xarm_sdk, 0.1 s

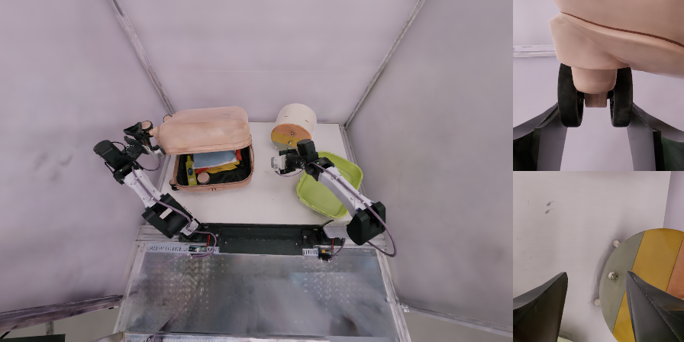R 330 -101 200, 44 64 -63, 77 9 64, 51. L 359 505 368, 94 -34 -6, -7 -1 -100, 47. Camera -165 19 969, 49 1 -87, 2 -100 0
right.set_servo_cartesian([330.3, -101.4, 200.0, 134.6, -26.7, 121.4])
right.set_gripper_position(497)
left.set_servo_cartesian([359.3, 504.9, 367.6, -93.5, -2.1, -109.9])
left.set_gripper_position(467)

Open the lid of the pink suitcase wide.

right.set_servo_cartesian([296.9, -140.0, 205.2, 142.9, -28.5, 110.0])
right.set_gripper_position(542)
left.set_servo_cartesian([386.6, 504.0, 417.6, -91.0, 3.2, -111.2])
left.set_gripper_position(85)
